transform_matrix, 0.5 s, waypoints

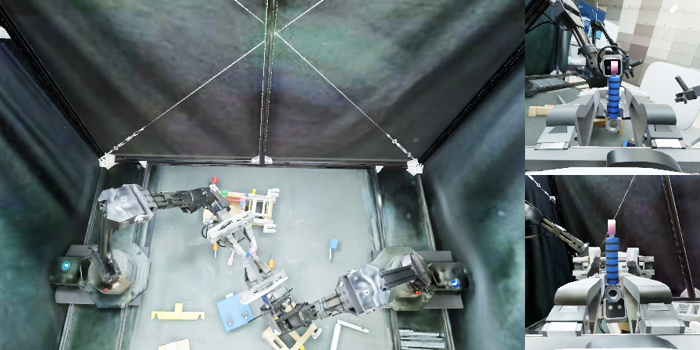R 25 39 193, 82 43 38, 54 -81 -23, 13. L 40 40 219, -81 -57 11, -54 81 22, 30. Camera -215 28 1236, 44 -2 -90, 1 -100 3
right matrix: -0.212 0.536 0.817 0.025 -0.392 -0.813 0.431 0.039 0.895 -0.229 0.382 0.193; gripper: 0.013
left matrix: 0.217 -0.540 -0.813 0.040 -0.120 0.812 -0.571 0.040 0.969 0.221 0.112 0.219; gripper: 0.030

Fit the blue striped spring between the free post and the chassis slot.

right gripper: 0.000
left matrix: 0.216 -0.540 -0.814 0.037 -0.116 0.813 -0.570 0.038 0.970 0.217 0.113 0.224; gripper: 0.000
